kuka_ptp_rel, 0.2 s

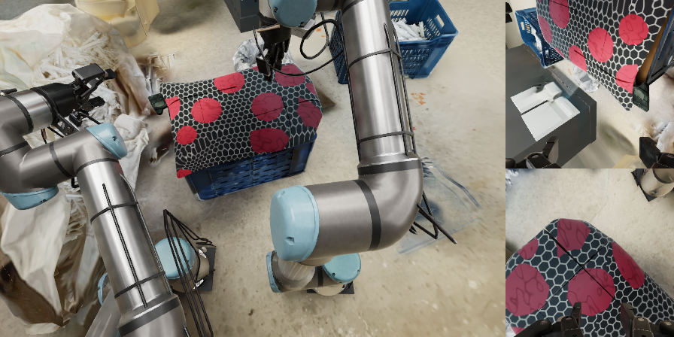R joints 98 -89 64 -65 -90 -51, 440 -40 500, 0 0 -100, -87 50 0, 46. L joints 119 -124 115 -129 -133 -30, 339 367 541, 81 -34 -48, -20 61 -77, 88. Camera -159 -7 1038, 48 2 -88, 2 -100 -2

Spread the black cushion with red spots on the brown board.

R: PTP_REL {A1 0.04, A2 0.07, A3 0.11, A4 -0.13, A5 -0.01, A6 0.05}
R: GRIP(46.6)
L: GRIP(87.2)
